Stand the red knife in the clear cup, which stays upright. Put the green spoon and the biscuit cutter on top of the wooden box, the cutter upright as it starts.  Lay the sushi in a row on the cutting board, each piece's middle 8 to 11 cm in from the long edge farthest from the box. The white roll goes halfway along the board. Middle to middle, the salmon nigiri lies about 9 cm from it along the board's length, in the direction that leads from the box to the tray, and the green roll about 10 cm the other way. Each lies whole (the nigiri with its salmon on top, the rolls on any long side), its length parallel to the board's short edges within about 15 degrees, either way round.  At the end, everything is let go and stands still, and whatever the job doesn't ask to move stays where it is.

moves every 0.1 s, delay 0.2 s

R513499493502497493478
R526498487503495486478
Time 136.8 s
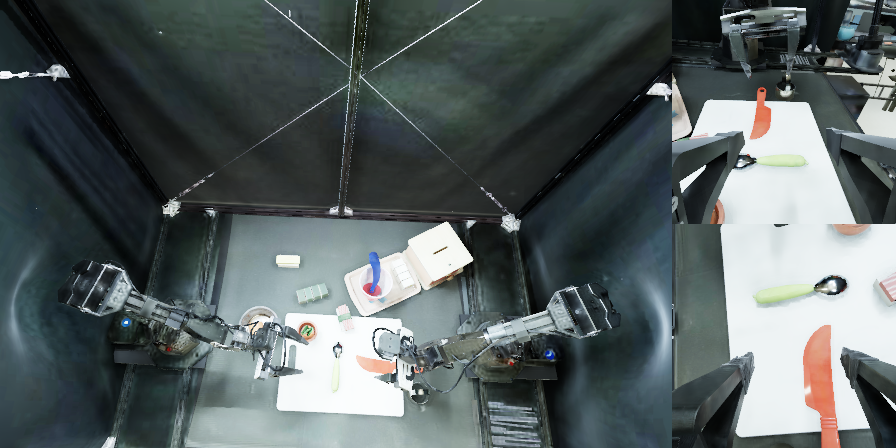C565 R540779276432573492514523596064 L493765280594527480518511598064

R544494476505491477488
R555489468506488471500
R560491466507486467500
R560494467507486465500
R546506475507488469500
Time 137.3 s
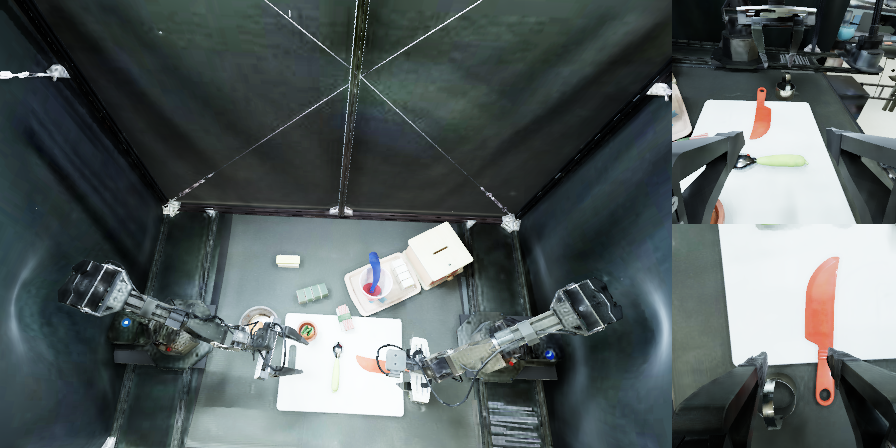C565 R557780269460591493508511599043 L493765280594527480518511598064

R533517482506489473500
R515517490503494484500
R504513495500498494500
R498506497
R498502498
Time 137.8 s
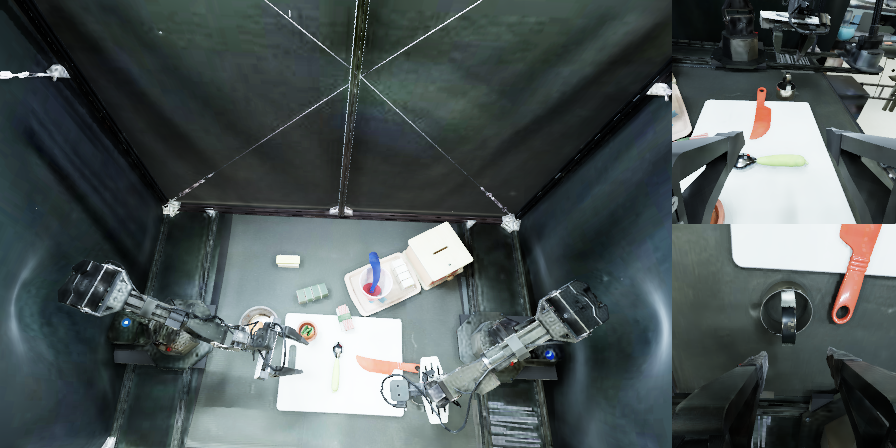C565 R575785260500600499496501600043 L493765280594528480518511598064

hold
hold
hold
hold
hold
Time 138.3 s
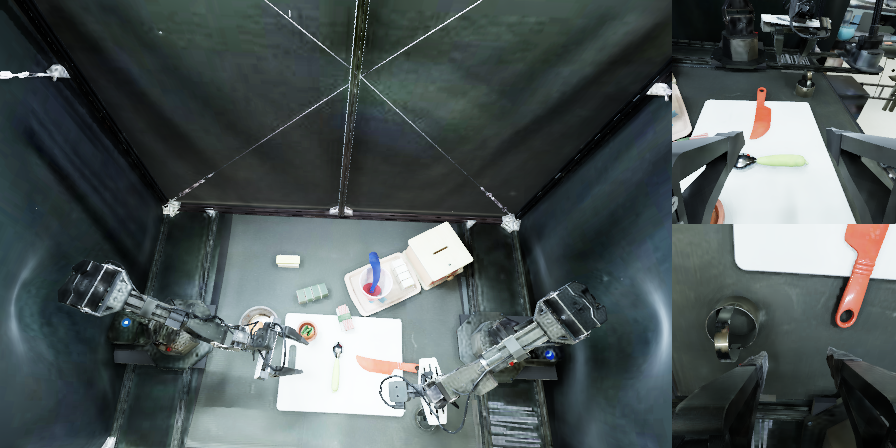C565 R574786260499600498495502600043 L493765280594528480518511598064

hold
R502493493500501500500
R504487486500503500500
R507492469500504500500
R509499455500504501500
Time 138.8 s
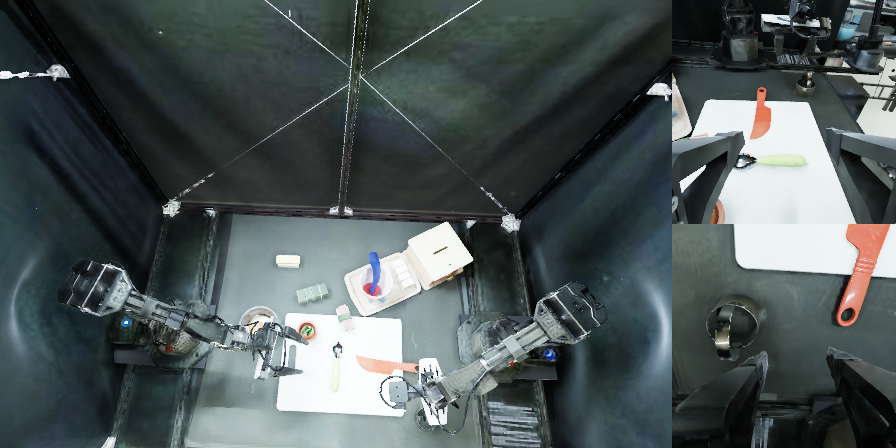C565 R575785259500600498496502600043 L493765280594528480518511598064

R508513459500504501500
R505522469499503502500
R499524483499503502500
R499525494
R500519499
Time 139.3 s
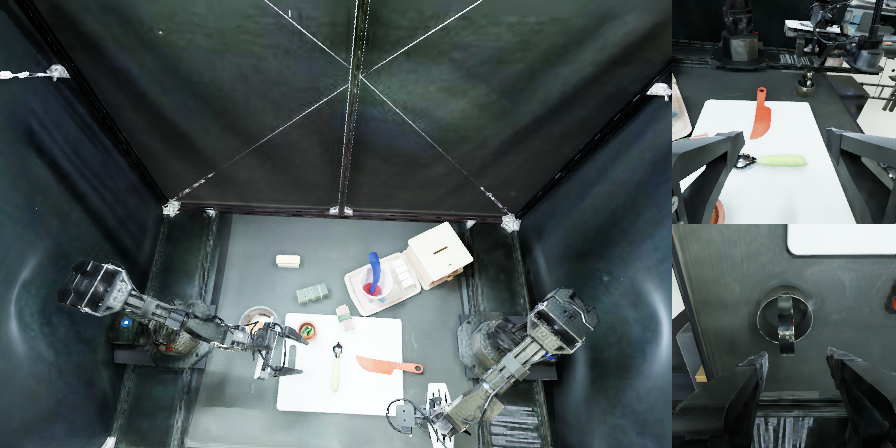C565 R578790244500600498503502600043 L493765280594528480518511598064

R500513499
R500506500
R500503500
hold
hold
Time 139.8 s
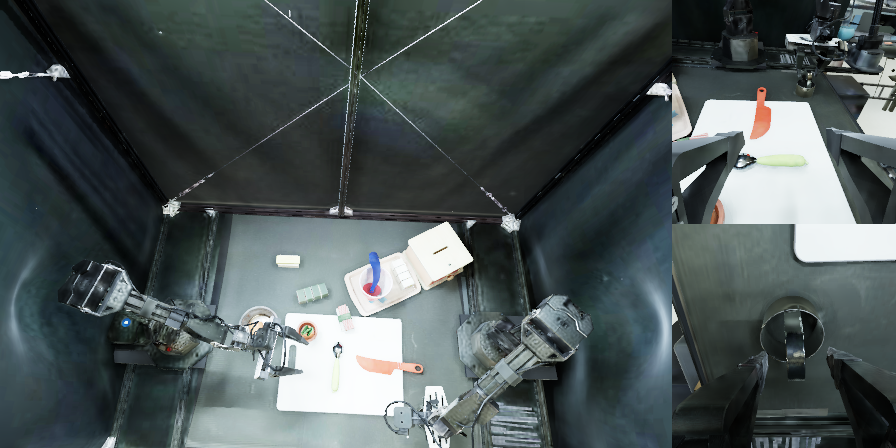C565 R578796244499600498504502600043 L493765280594528480518511598064

hold
hold
R501500500500500500460
R501500500500500500460
R501499499500500500472
R500499499500500500491
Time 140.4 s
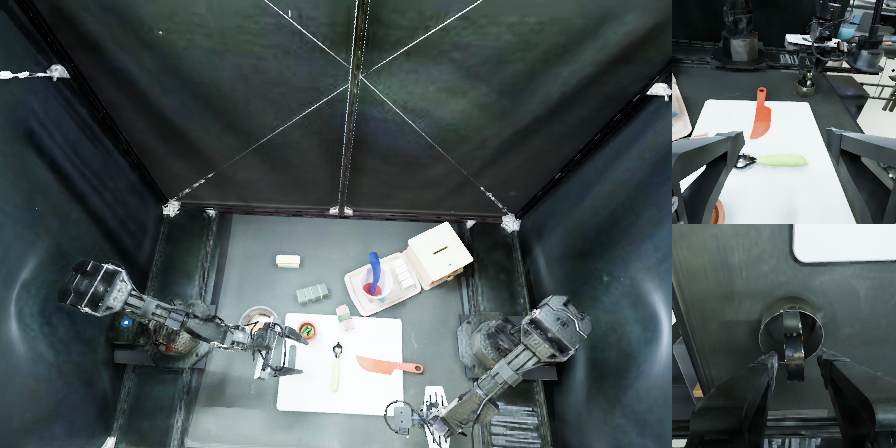C565 R578797244499600498504502600019 L493765280594528480518511598064

R500499500500500500493
R500499500500500500493
R499499500500500500493
R500489503
R500478506500501500493
R502465526499504501493
R503457544498506502493
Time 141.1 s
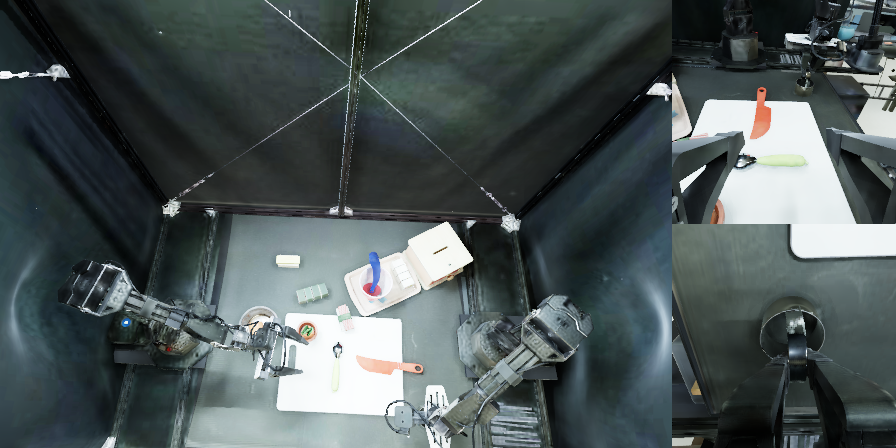C565 R579796245501600499504501600008 L493765280594528480518511598064

R505460561499509501493
R509466568499509500493
R511473571499509500493
R511477572500509500493
R512481572500510499493
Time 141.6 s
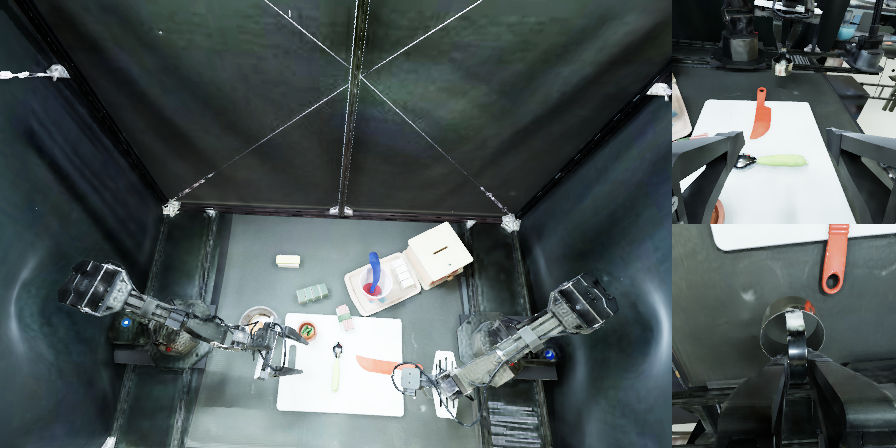C565 R581779266499600498512502599008 L493765280594528480518511598064

R512482572500510499493
R512483572500510499493
R512482571500509499493
R510480571499509500493
R508479572499510501493
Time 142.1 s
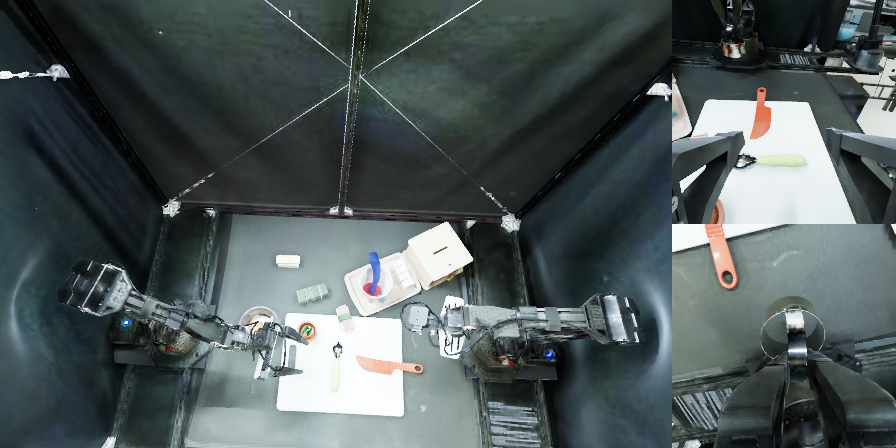C565 R587771298500600499524501597008 L493765280594528480518511598064

R508479573499510501493
R508480572500510501493
R508480572500509501493
R508481573500509501493
R508485571500509501493
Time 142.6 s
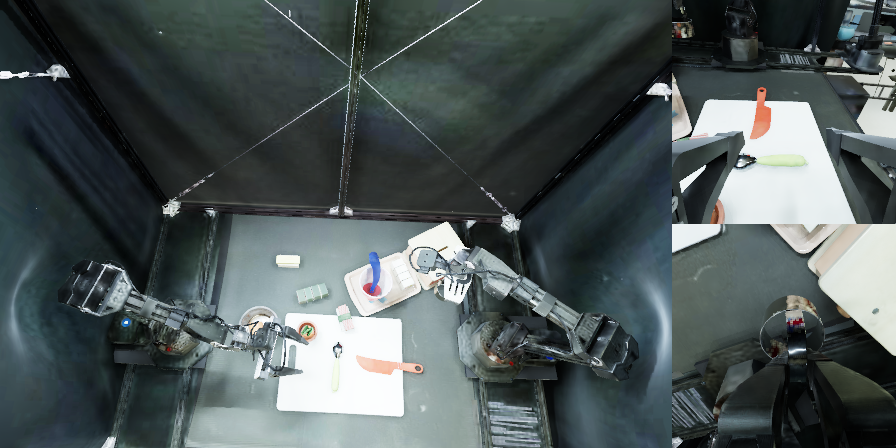C565 R593763330500600499537501593008 L493765280594528480518511598064

R508489568499508501493
R506497561500507501493
R505503555500507501493
R504510545501506501493
R504515538501505501493
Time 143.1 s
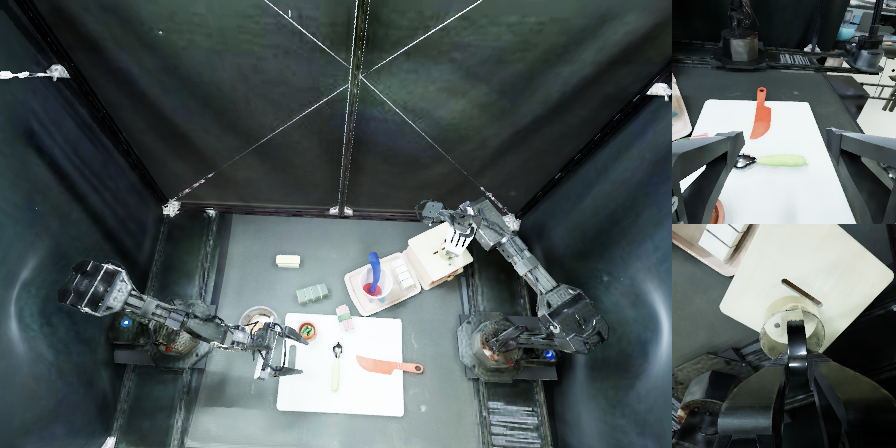C565 R597759358500600497548502588008 L493765280594528480518511598064

R503517527501504501493
R502517519
R500512511
R500509505
R501506502
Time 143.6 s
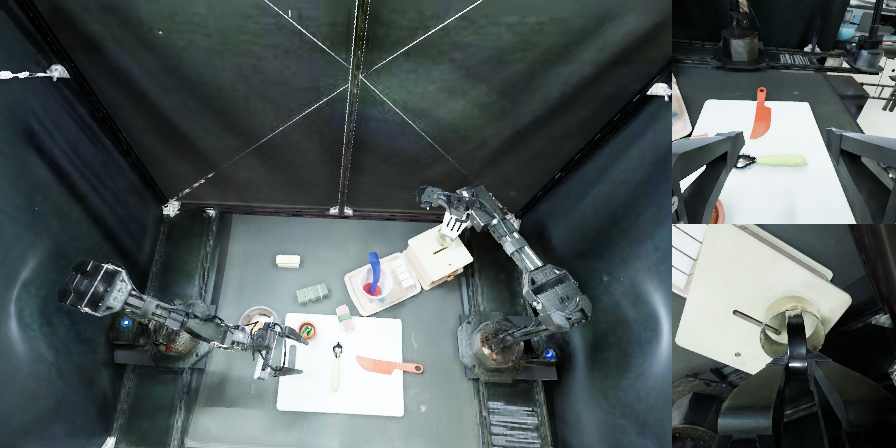C565 R598766370500600498553502585008 L493765280594528480518511598064

R501503502
R501502501
R501501501
hold
hold
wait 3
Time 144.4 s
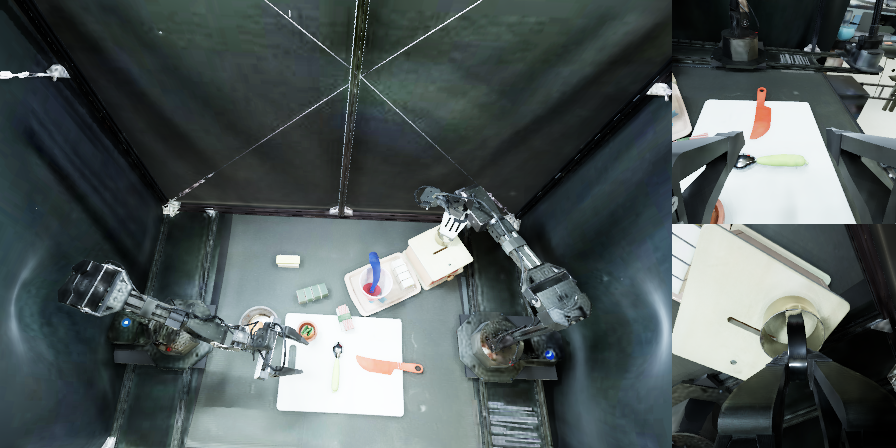C565 R598768371499600498553502585008 L493765280594528480518511598064

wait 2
R500499500500500500527 L507504505492496509500
R501499500500500500527 L514509510485492517500
R501487500500500500520 L523509518480486525500
R501474500 L526510521479482529500
R496459488510487502500 L525509517481482528500
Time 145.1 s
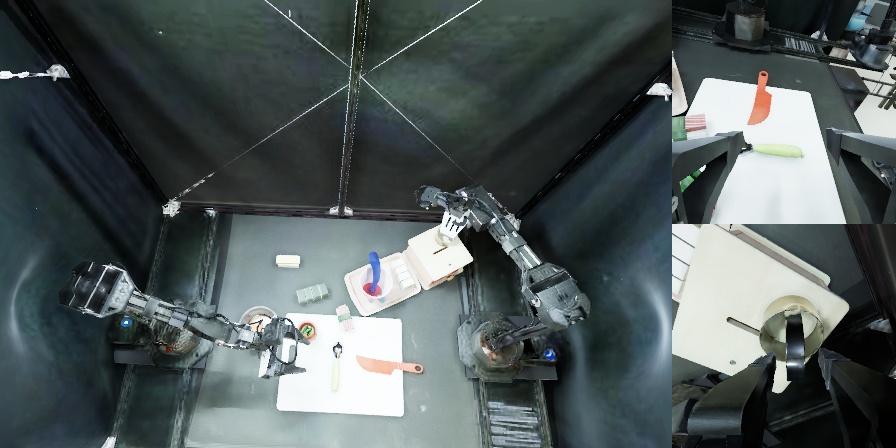C565 R599768371499600498553502585032 L495769282590539482509525596064

R495467488511487503500 L518503513488485519500
R492462479517479504500 L519504515491484519500
R490465467520470503500 L523505518491479523500
R487461456525462504500 L526507521490473527500
R485471448524458503508 L526506522493469526500
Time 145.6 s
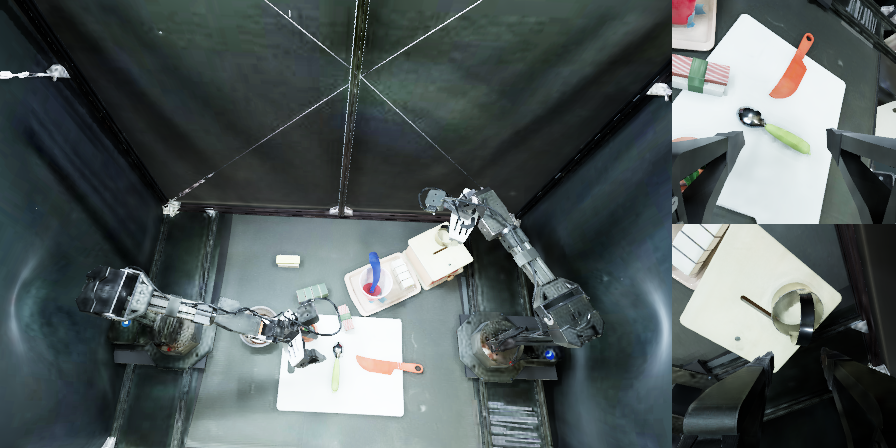C565 R598755366496599511536491593033 L503775289572569491468544584064

R485483445522457501508 L526506521496468525500
R485500444520455499505 L524507522500466523500
R485512444518453497500 L523506522503464521500
R486523447516452495500 L521505521507463517500
R487529450515452494500 L520505519509463515500
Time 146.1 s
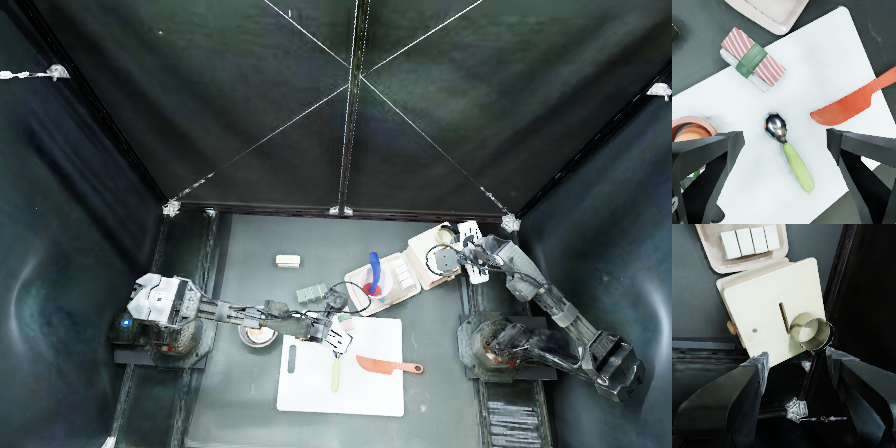C565 R592746344477591535472459587041 L514782297536592513417526549064

R487533452514452494500 L518505518512462512500
R487533453514452494500 L516505516514461511500
R487533454514452494500 L511506514515465508500
R488533453515452494500 L506508513515468506500
R488534454515452494500 L503505510510481502500
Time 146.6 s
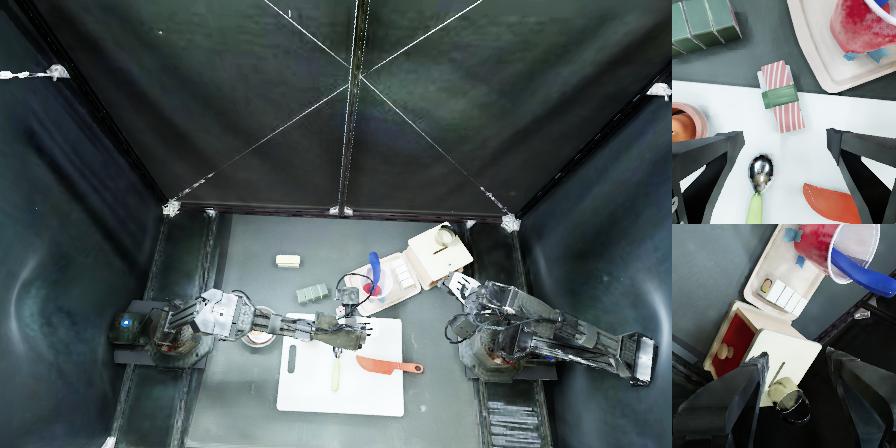C565 R585758323458585531420449531041 L521789306498592538400501492064

R488533453515451494500 L501502507505493500500
R489533454515452492500 L501495504
R490533454516452491500 L501491502
R490535453517452489500 L500489501
R490536453518453488500 L501489501
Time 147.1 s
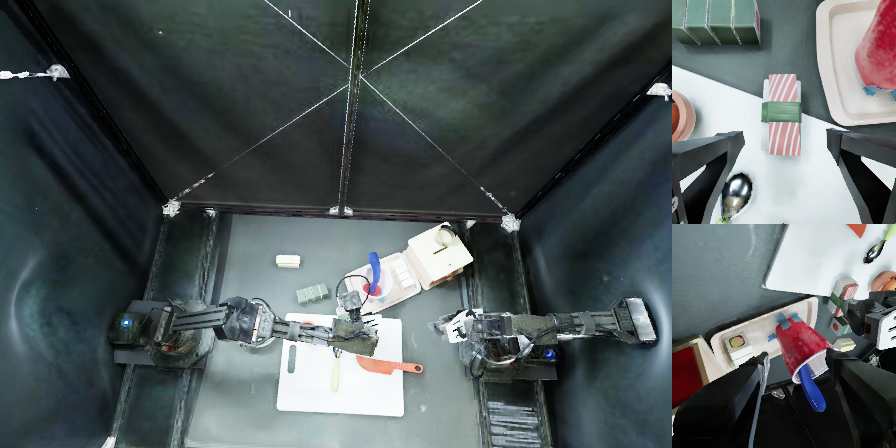C565 R579770303447584514421458455041 L522795309484587546404498471064

R491540454519455486500 L501489501
R492543456520455484500 L500489500
R495543467518464485500 L500490500
R497541478515472487500 L501490500
R497530488509484492500 L501491501
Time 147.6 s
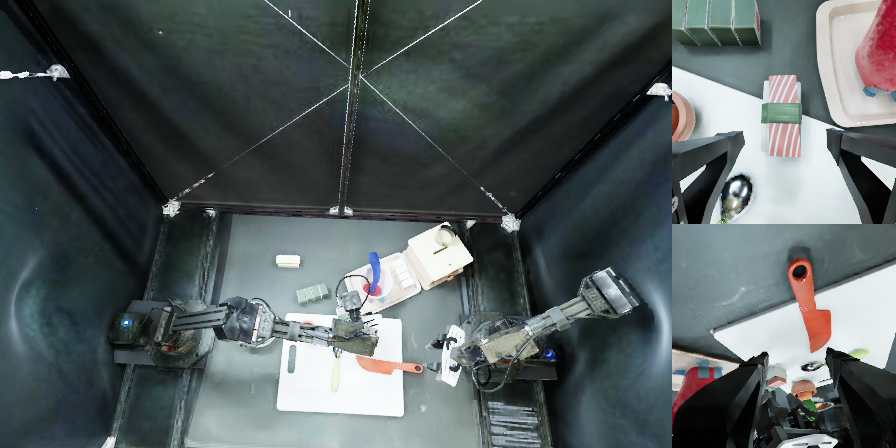C565 R574787283459591504468490406041 L522795309484587546404498471064

R497521494504493497500 L501492500
R498511497502498499500 L501494500
R501506499 L501497500
R502504499
R502504500
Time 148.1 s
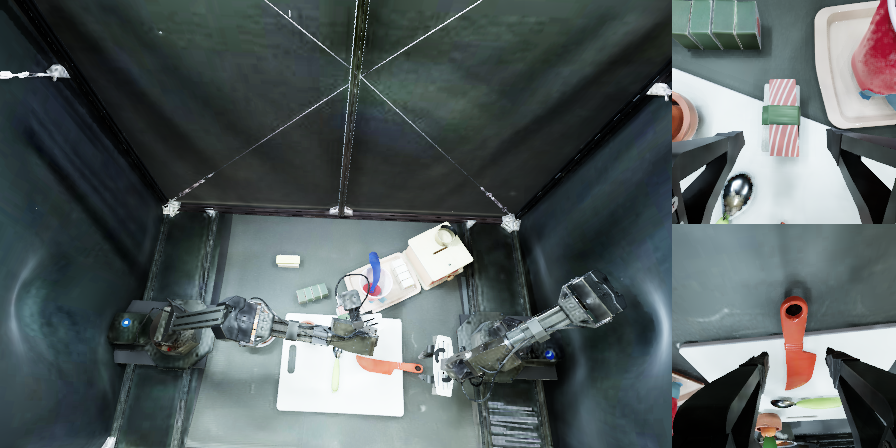C565 R572796279466594506484500401041 L522793309485587547404499471064

R502503500
R502503500
R502502500
R501502500
hold
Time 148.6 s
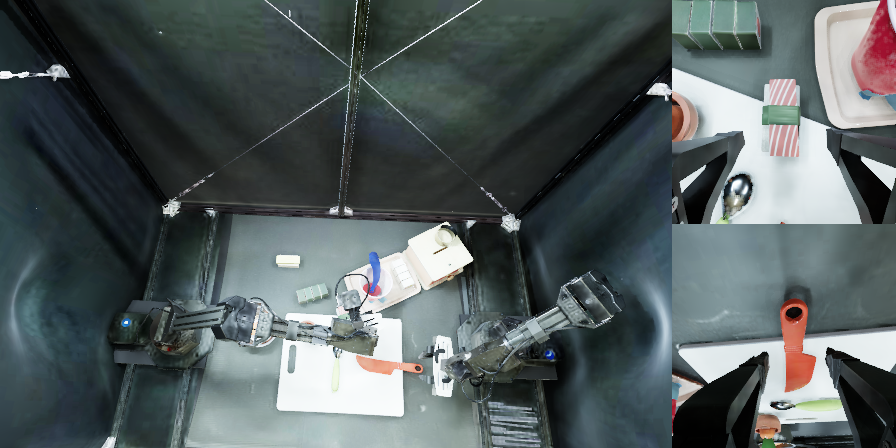C565 R572797278466594506485501401041 L522793309485587547404499471064

hold
hold
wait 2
L499507503
L498514506
L495522510
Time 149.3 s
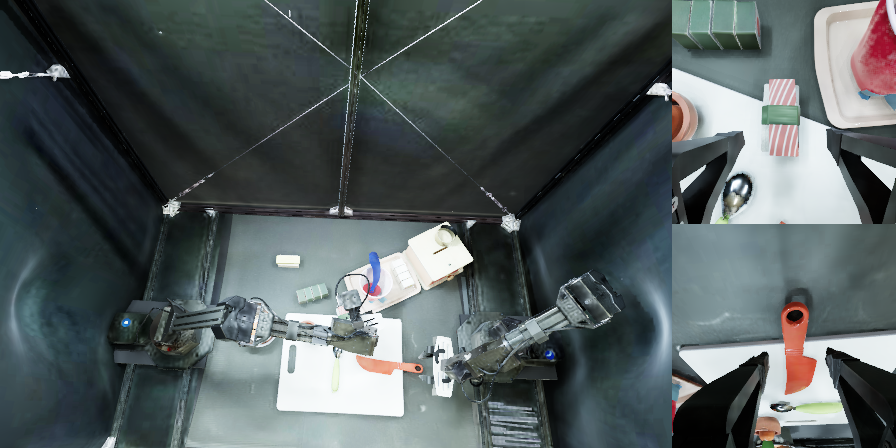C565 R572797279467594507485502401041 L522793309485587546404500471064

L492527514
L492525516
L493522514
L494518511
L494515507
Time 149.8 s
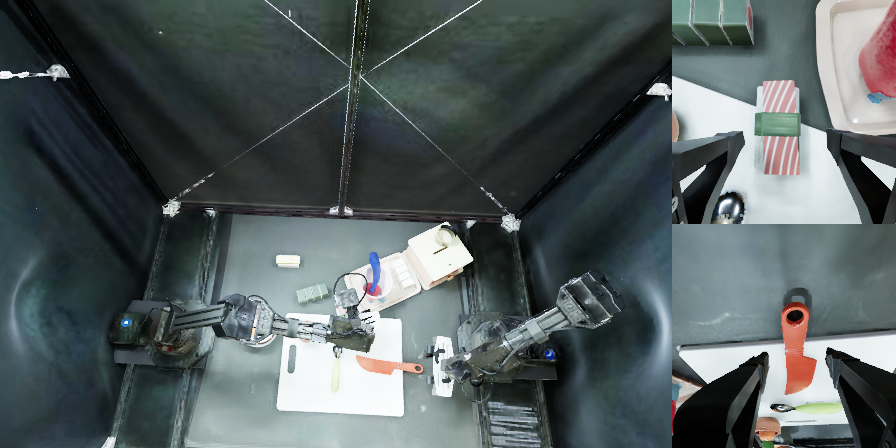C565 R573797279467594507485502401041 L522801312487588546404501471064

L494512505
L494510504
L494509504
L495508504
L495507504
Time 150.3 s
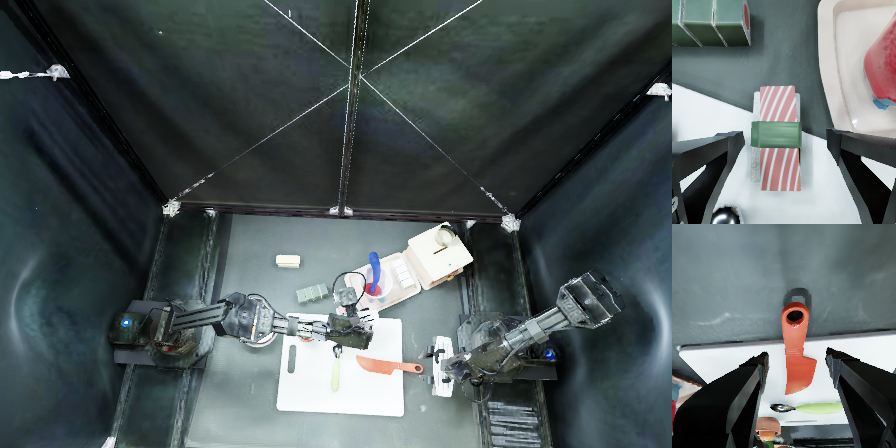C565 R573797279467594507485502401041 L522803314488588546404501471064

L496506503
L497506502
L497505501
L498505500
L499504500
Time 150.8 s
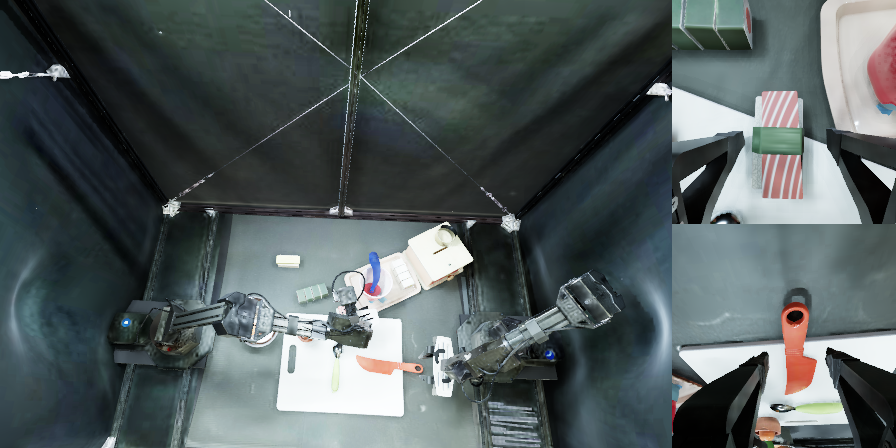C565 R573797279467594507485502401041 L521804315487588546404501471064

L499503500
hold
hold
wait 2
L500500500500500500460
L500500500500500500460
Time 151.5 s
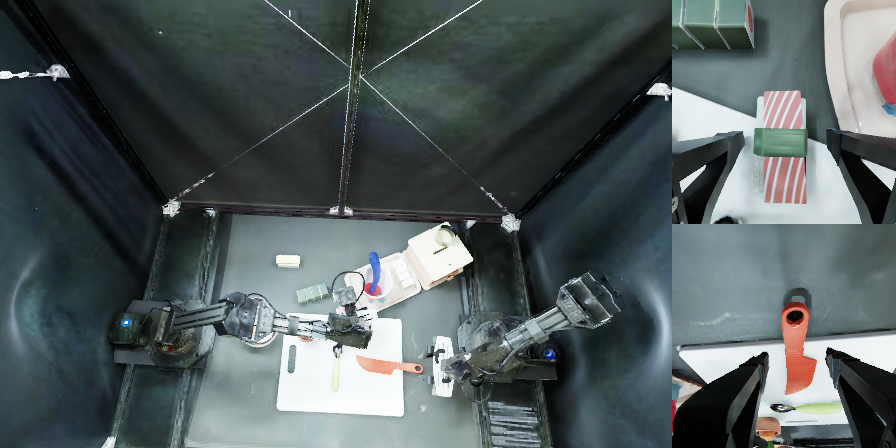C565 R573797279467594507485502401041 L520805315486587546404500471064

L500500500500500500471
L500500500500500500484
L500500500500500500484
L500500500500500500484
L500489500
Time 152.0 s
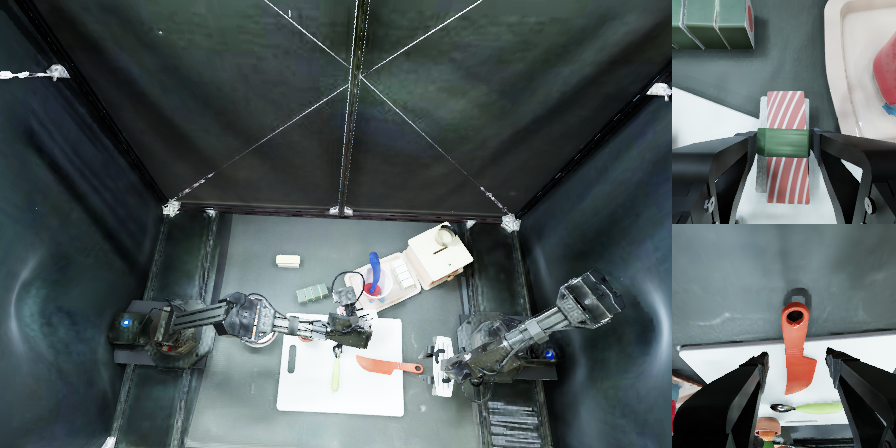C565 R573797279467594507485502401041 L520805315486587546404500471038

L499479499
L493457492500506499490
L489436484499511498490
L484436464499514497490
L480447447500516497490
L478475434500517498490
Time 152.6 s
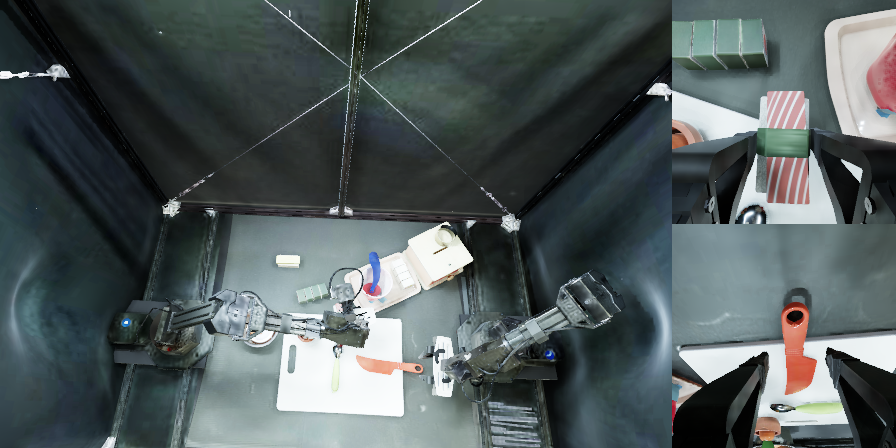C565 R573797279467594507485502401041 L516794313486587547403498476038

L477494430500516498490
L476510438499513498490
L474515446499512498490
L474517457499510499490
L475517463499509499490
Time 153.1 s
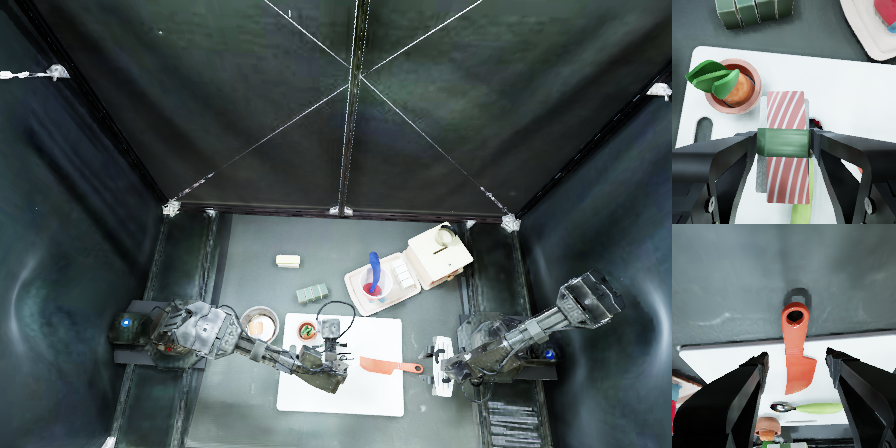C565 R573797279467594507485502401041 L506790288497587549400498497038

L478515469499506498490
L481513473499503498490
L488513483
L495514490
L498512495
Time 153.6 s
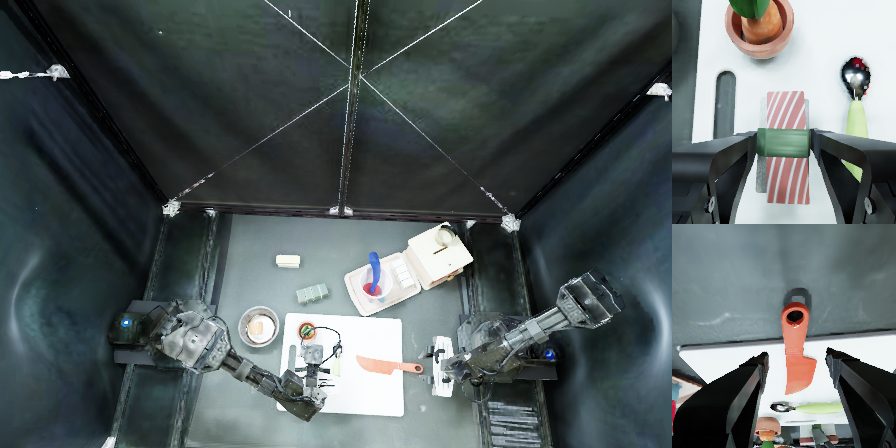C565 R573797279467594507485502401041 L496799276502587550400499506038

L498511497
L498507497
L499504497
L499502497
L499501497
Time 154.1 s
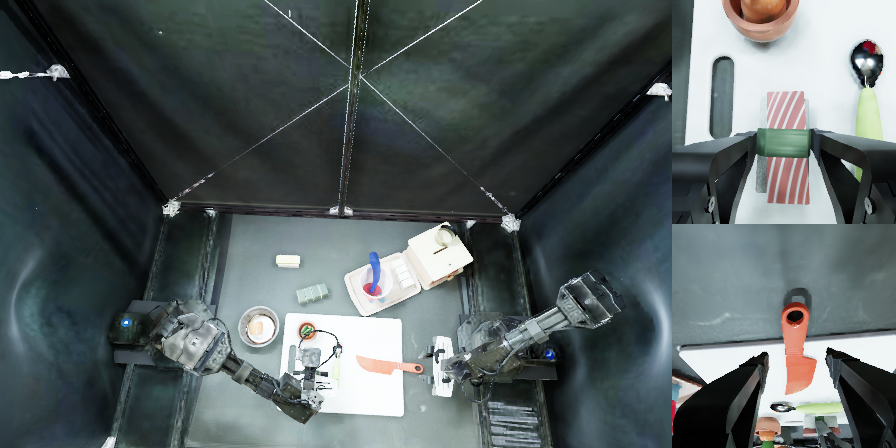C565 R573797279467594507485502401041 L495803274503587549400500506038

L499501497
L499501498
L499501497
L500500498
L499500498
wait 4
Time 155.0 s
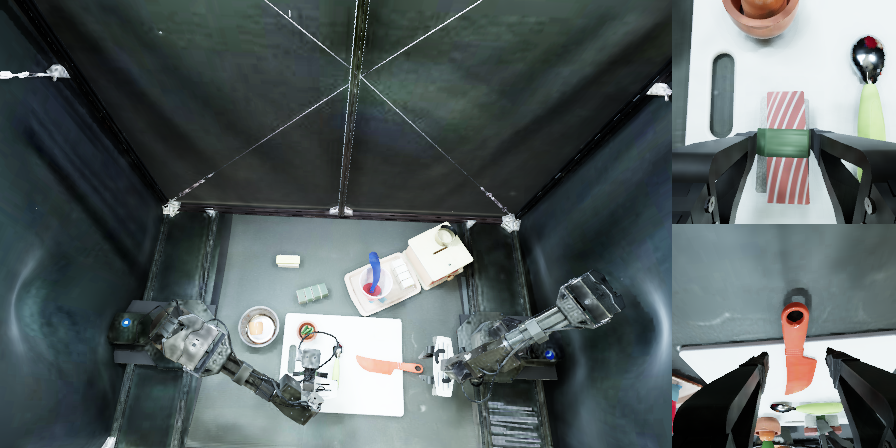C565 R573797279467594507485502401041 L495803274503587549400500507038

R500510499 L500500500500500500522
R499520499 L500500500500500500522
R499525499 L500487500500500500516
R499526499 L500473500
R499521500 L492449499496511501500
R499515499 L484430497492521502500
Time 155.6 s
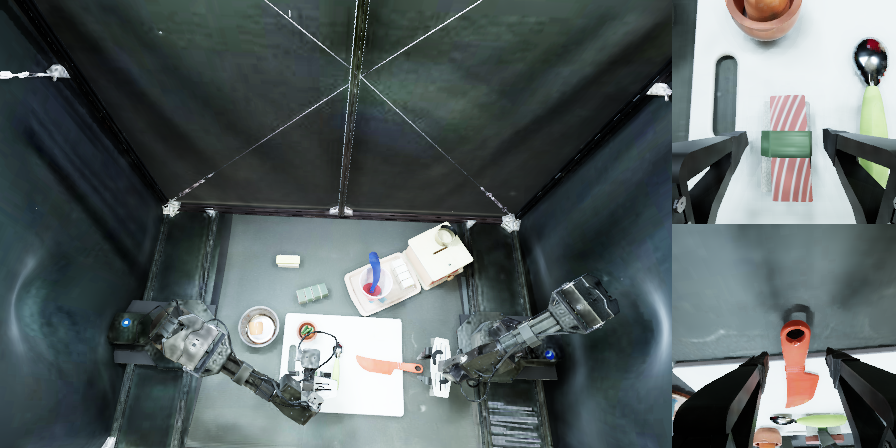C565 R572804278467594507485502401041 L494803274502587550400499506058

R499508500 L470426497490530503500
R500503501 L458432498489534504500
L444445498488536505500
L436456499488536505500
L432472499489534505500
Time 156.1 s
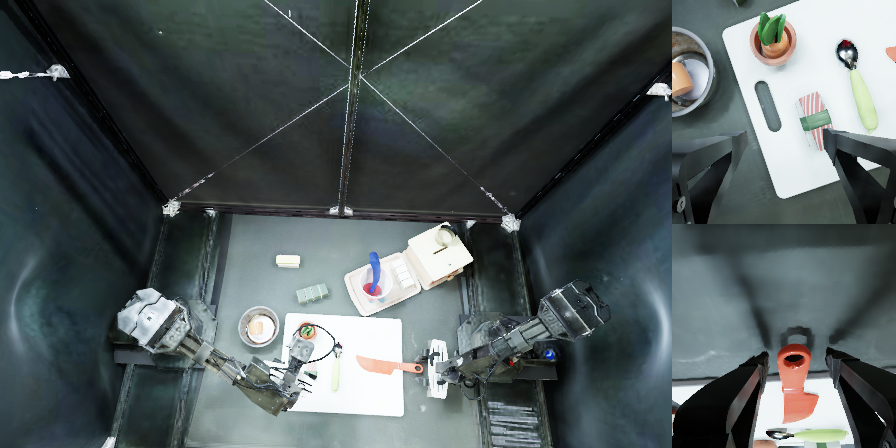C565 R572809278467594507486502401041 L482776274513592537411494545058

L431484498490532505500
L440496498491527505500
L450504498492524504500
L468509499494517503500
L481511498496512502500
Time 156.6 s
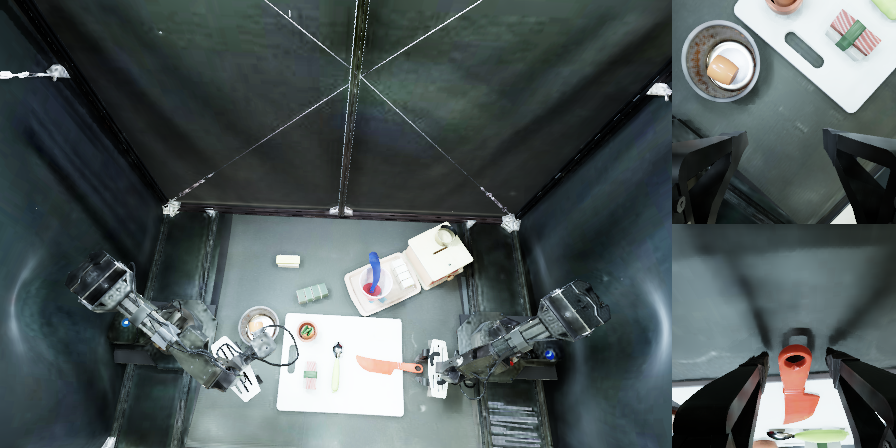C565 R572809278467594507486502401041 L454766275518597515444497583058

L492508498498506501500
L497504498
L500502497
L501502498
L501502498
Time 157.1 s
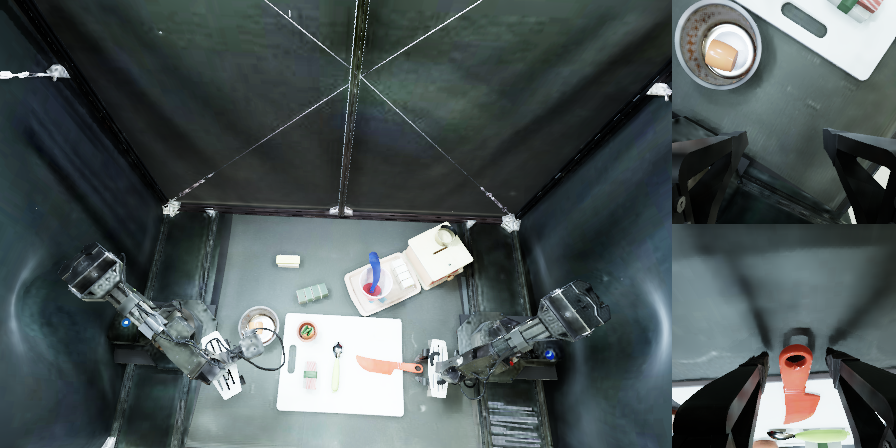C565 R572809278467594507486502401041 L447768275518598509455500589058

L501502498
L500502498
L500502499
hold
hold
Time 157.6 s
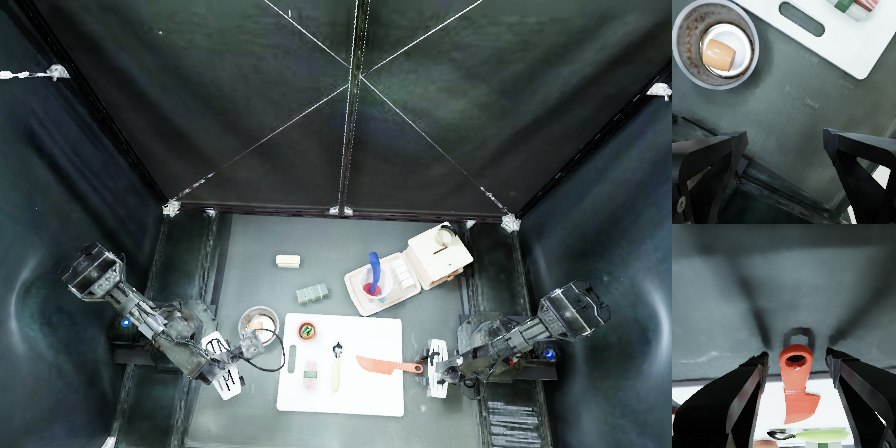C565 R572809278467594507486502401041 L447768275518598508455501590058

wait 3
R500500499500501500467
R501500500500501500467
R500500499500500500480
R500500499500500500485
R501500500500500500485
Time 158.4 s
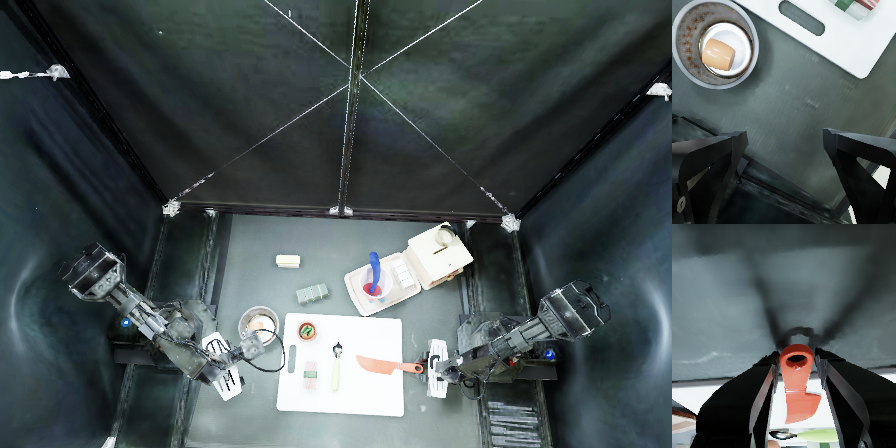C565 R572809278467594507485502401024 L447769275517598508456500590058

R500500499500500500485
R500487499
R500475500
R497450500
R495433500
R493425505496504499490
R490424510494506497490
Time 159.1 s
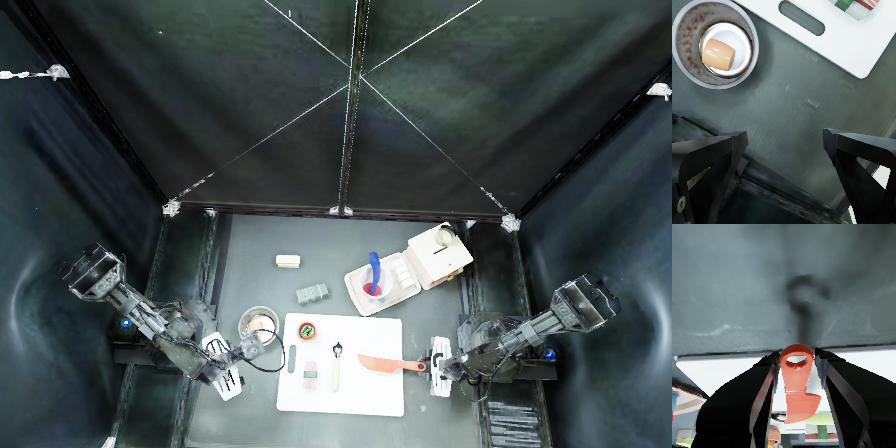C565 R572798279467594508486504401024 L447769275517598508456500590059

R485429517484517491490
R483434520476526485490
R477437527471531483490
R474440529469531482490
R471442533469530482490
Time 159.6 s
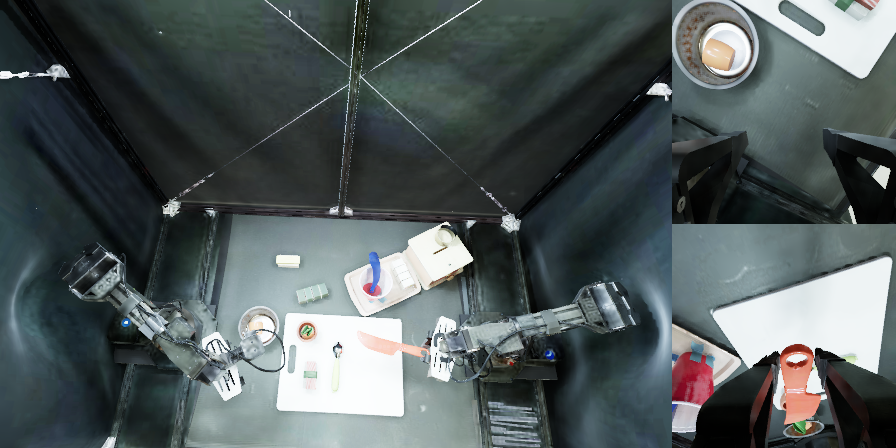C565 R568769286481598495465489407024 L447769275517598508456500590059

R469442535470529482490
R468442537470529482490
R469442538470529482490
R469444538470529482490
R470445538471529483490
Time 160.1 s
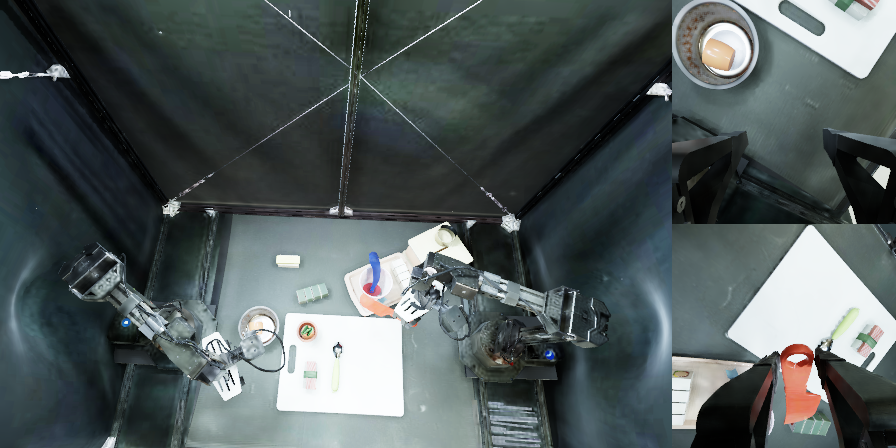C565 R557747301499590456421472446024 L447769275517598508456500590059

R472454536471528484490
R473463535471528484490
R477482530473526486490
R482497526475525487490
R489504516483517493490
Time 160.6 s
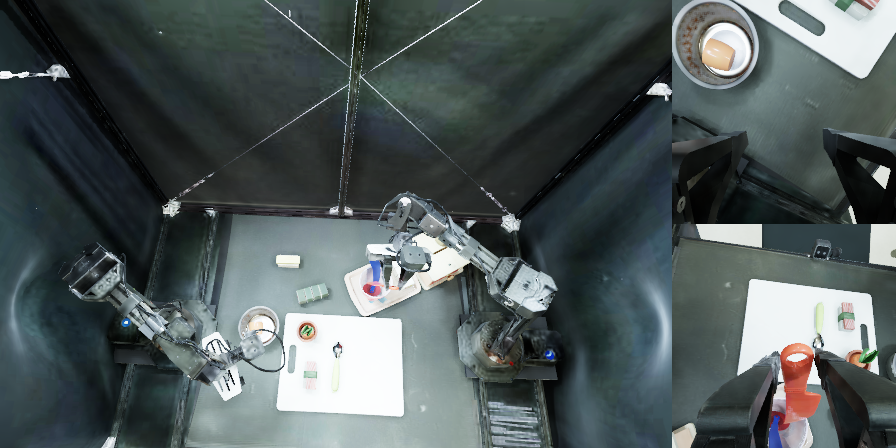C565 R545731317493562422401489500024 L447769275517598508456500590059

R494505508490510497490
R498501502496504500490
R500497500
R501494500
R501494500
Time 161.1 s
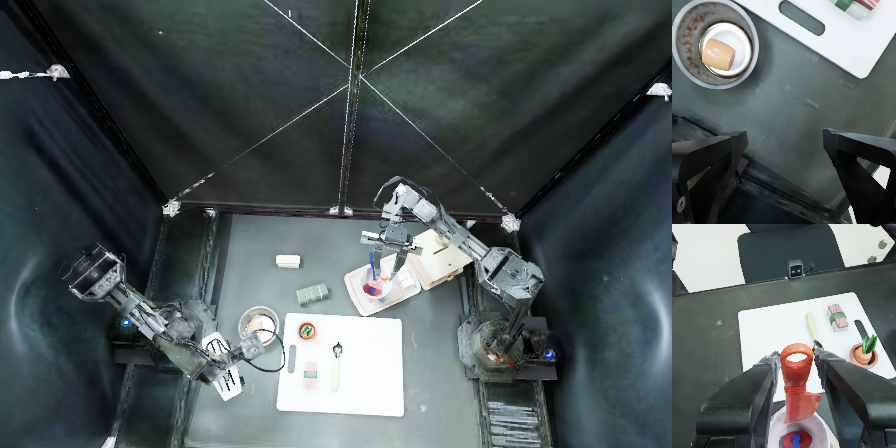C565 R541734322483547414402502520024 L447769275517598508456500590059

R501493500
R501493500
R501494500
R501495500
R501496500
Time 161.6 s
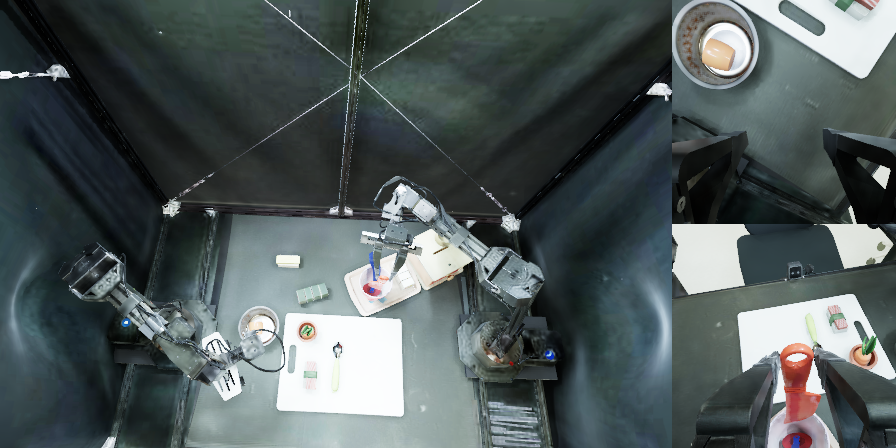C565 R541734322482547413402502521024 L447769275517598508456500590059

R501496500
R501497499
R501498500
hold
hold
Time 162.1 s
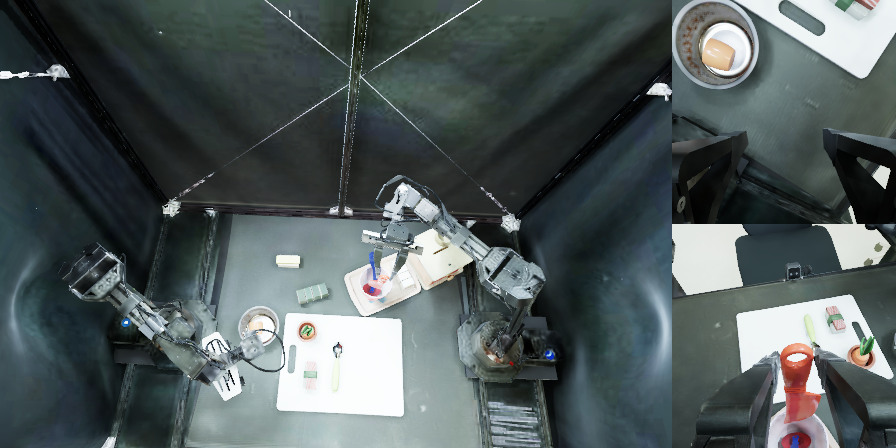C565 R541733322482547413402501521024 L447769275517598508456500590059

hold
R500507500
R500515501
R500530503501500500490
R500542504502500500490
R501546505
R501546504
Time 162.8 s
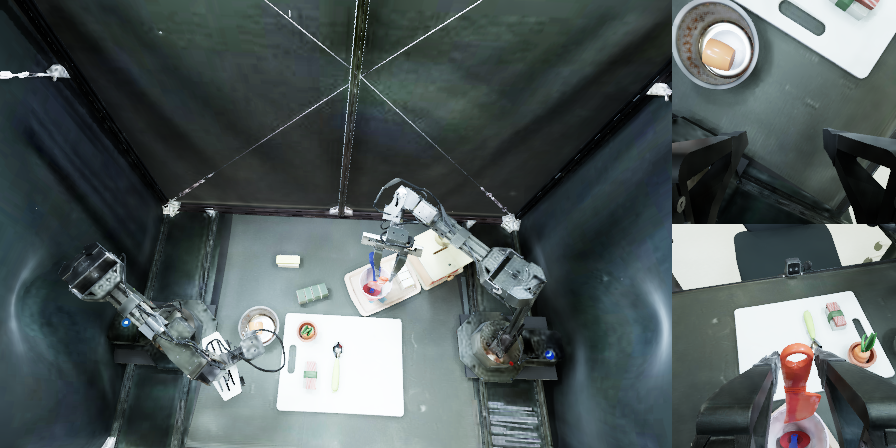C565 R541738322481547414402499521024 L447769275517598508456500590059

R500542504
R500539504
R500533503
R500529502
R501522502
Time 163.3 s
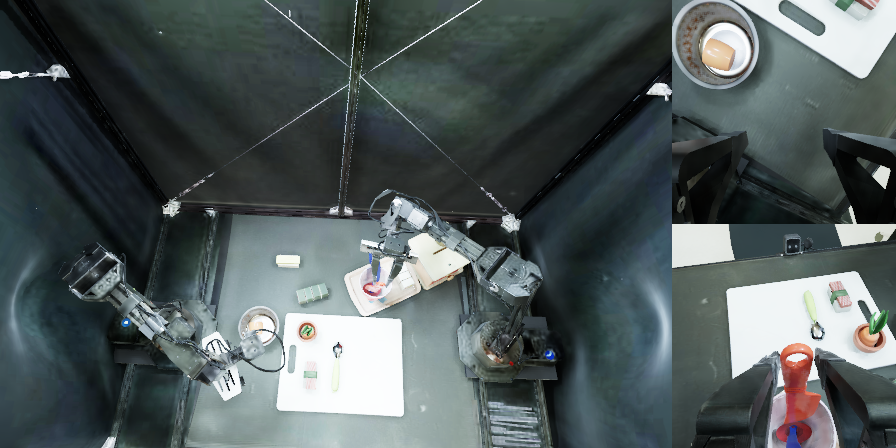C565 R542753323481549415402498521024 L447769275517598508456500590059

R501518501
R501513501
R501510501
R500509501
R501508500
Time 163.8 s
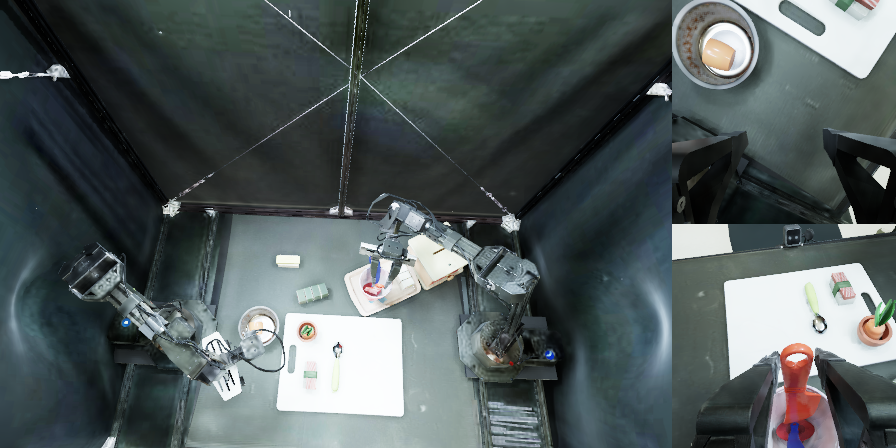C565 R542758324481549415402498521024 L447769275517598508456500590059

R501508500
R501508500
R500506501
R500504500
hold
hold
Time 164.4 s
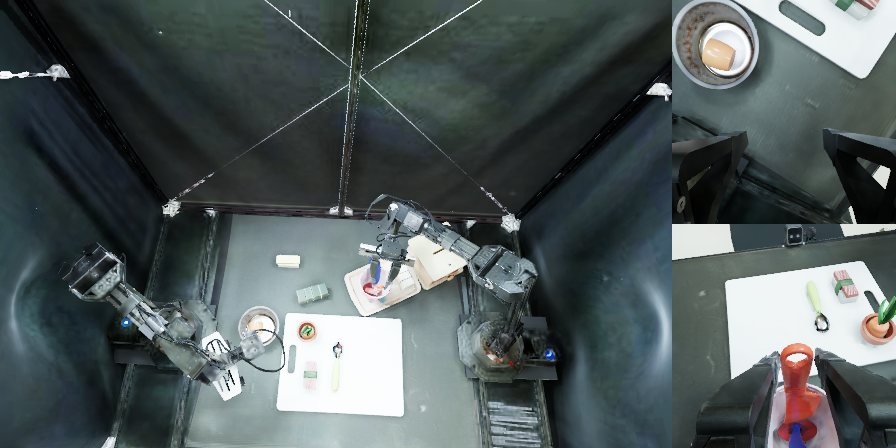C565 R542760324481548415402500521024 L447769275517598508456500590059

hold
hold
R500500500500500500527
R500500500500500500527
R500500500500500500520
hold
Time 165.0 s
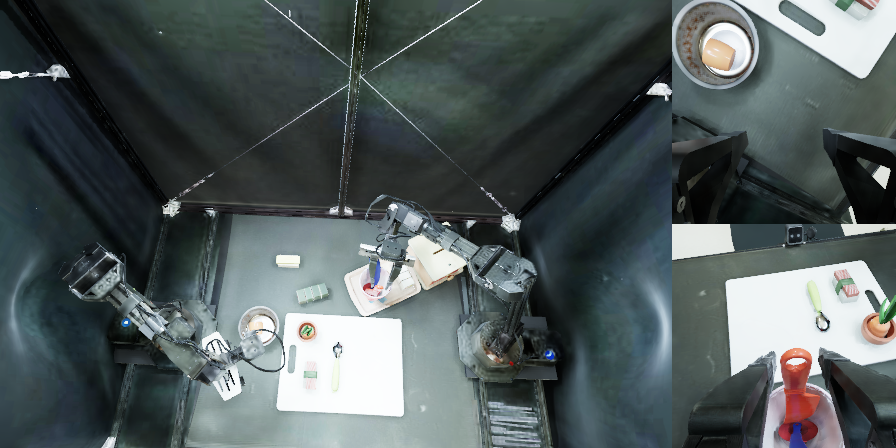C565 R542760324482548414402500521038 L447769275517598508456500590059

hold
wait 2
R500488503
R501476505
R492462509506507495500
R483454511512513491500
